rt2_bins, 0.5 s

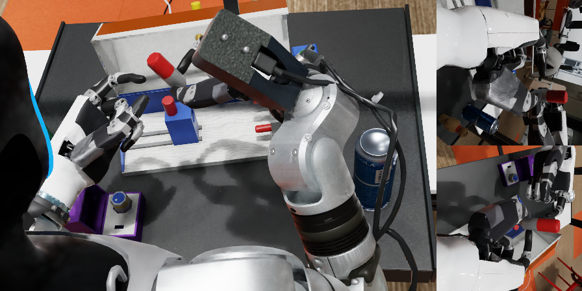R 303 -24 252, 0 90 -44, 100 0 0, 18, tips 11 87 182, 0 121 181, -11 83 117, -28 85 117, -46 87 119. L 289 14 256, 36 -85 39, -93 -33 15, 28, tips 6 -81 184, -4 -126 180, -16 -83 118, -33 -83 117, -51 -87 118. Camera -117 -199 740, 55 19 -81, 11 -98 -16

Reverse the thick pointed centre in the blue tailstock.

0 128 128 128 128 128 128 255 128 128 128 128 128 128 128 128 128 128 128 128 128 128 128 130 123 131 128 128 129 165 128 128 128 128 128 128 128 128 128 128 128 128 128 128 128
